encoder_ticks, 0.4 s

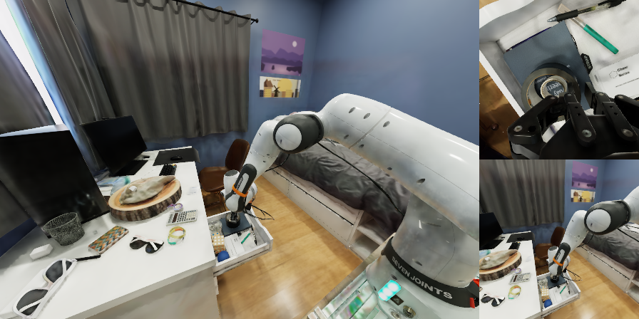R joints 24 62 -2 -95 -7 159 -29, 587 234 -153, 4 -6 -100, -86 51 -6, 23. Camera 1 476 523, 83 -40 -39, -44 -90 -1
2316,2758,2029,970,1969,3857,1717,23

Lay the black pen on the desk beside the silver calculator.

2442,2729,1921,860,2046,3934,1967,23
